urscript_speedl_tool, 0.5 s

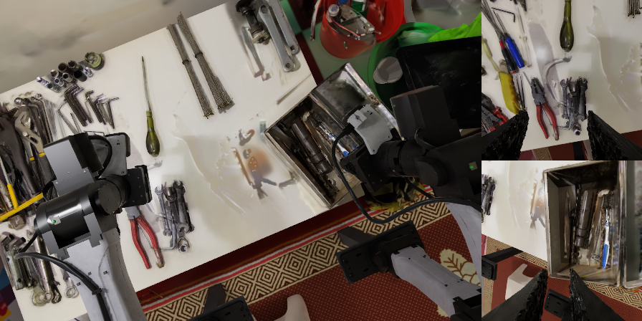R 208 658 44, -38 92 3, 75 29 59, 25. L -217 683 4, -3 98 17, 99 0 15, 60. Camera 874, 0 100 7, 100 0 0

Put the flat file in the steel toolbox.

halt
